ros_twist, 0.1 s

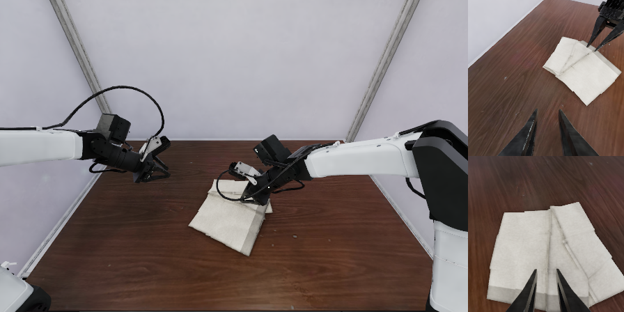R 325 -28 73, 17 57 -80, 92 -39 -8, 27. L 373 224 138, 31 -66 -68, -90 -43 1, 31. Camera -79 6 575, 77 0 -63, 0 -100 0

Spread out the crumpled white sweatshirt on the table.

right_twist: {linear: {x: -0.004, y: -0.007, z: 0.002}, angular: {x: -0.01, y: 0.00, z: 0.03}}
right_gripper: {position: 0.026}
left_twist: {linear: {x: 0.000, y: 0.000, z: 0.000}, angular: {x: 0.00, y: 0.00, z: 0.00}}
left_gripper: {position: 0.030}
